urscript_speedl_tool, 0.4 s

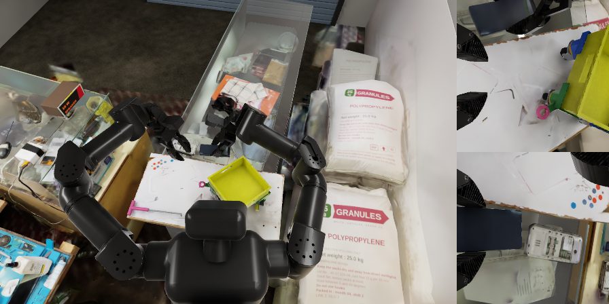R -39 1052 699, -48 88 1, 7 3 100, 58. L -160 965 615, 48 84 -26, -47 0 -88, 41. Camera 1091, 2 84 55, 100 -3 0

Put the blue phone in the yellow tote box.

speedl(in_tool([0.036, -0.040, -0.104, 0.04, -0.01, -0.11]), a=5) # right
rq_move(214) # right
speedl(in_tool([-0.033, -0.026, 0.007, 0.00, -0.14, -0.05]), a=5) # left
rq_move(119) # left
